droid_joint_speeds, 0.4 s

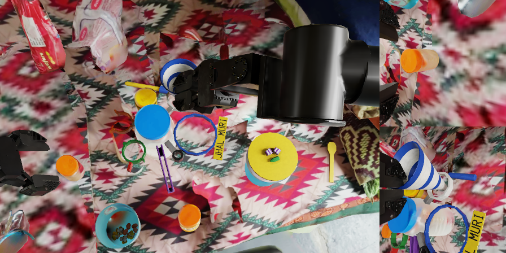R joints -80 -49 80 -123 121 -61 -5, 467 -45 223, 38 44 -81, -92 25 -29, 3. L joints -11 49 -15 -114 164 -37 79, 416 263 116, 12 -41 -90, 98 17 6, 66. Camera 158 6 865, 34 -8 -94, -23 -97 0

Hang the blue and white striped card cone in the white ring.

[0.03, 0.00, 0.03, 0.02, 0.04, 0.04, 0.01, 1.00, -0.10, -0.01, -0.07, 0.10, 0.00, 0.00, 0.08, 0.20]
